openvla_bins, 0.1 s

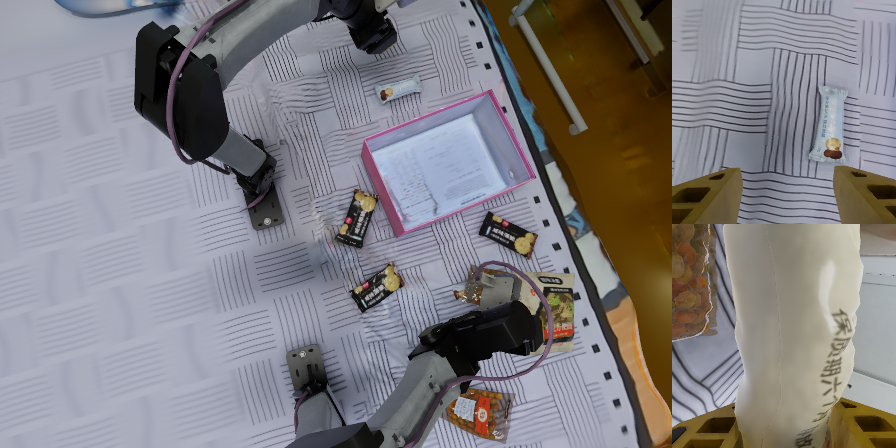R 344 191 683, 82 9 56, 57 -13 -81, 33. L 83 -365 689, 50 -14 86, 42 90 -10, 46. Camera 804, 0 -16 -99

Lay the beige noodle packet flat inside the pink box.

128 128 128 128 128 128 72 128 128 128 128 128 128 127
